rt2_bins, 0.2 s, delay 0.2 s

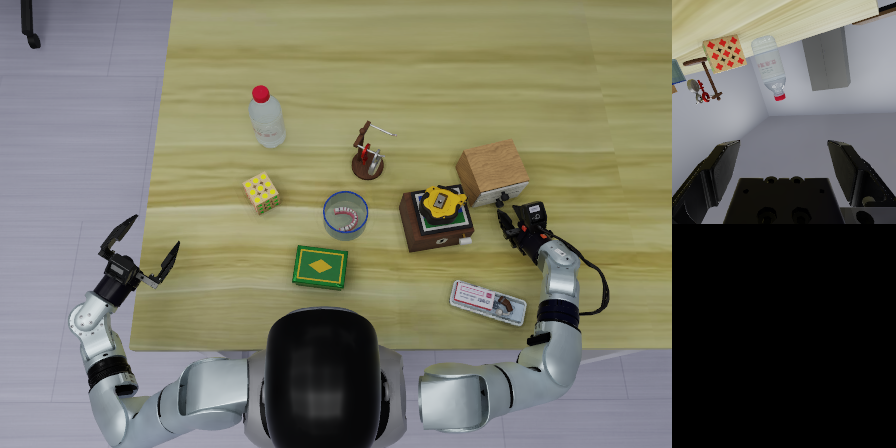R 356 -322 44, 81 27 -52, -31 95 0, 28. L 254 313 125, 89 -46 0, 45 86 26, 79. Camera -32 7 975, 35 0 -94, 4 -100 2

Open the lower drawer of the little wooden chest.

0 128 128 128 128 128 128 166 128 128 128 128 128 128 0
